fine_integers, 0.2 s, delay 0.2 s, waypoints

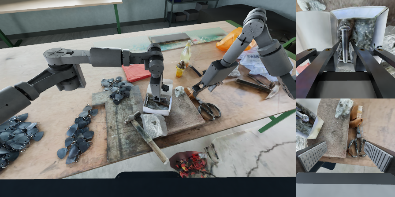R 482 -266 154, 16 7 -98, 38 -93 0, 81. L 513 -57 81, 19 -11 -98, -96 17 -20, 19. Base. Head 0 50. Camera 61 0 621, 64 0 -77, -1 -100 0
48235,-26551,15393,-30360,-5908,-2714,8060,51336,-5688,8104,-19517,23467,-3114,1906,0,0,0,2,8730

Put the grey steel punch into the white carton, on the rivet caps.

48149,-26515,15343,-30368,-5923,-2724,8060,51075,-5825,7591,-19548,23455,-3101,0,-3,5,-1,-1,8722
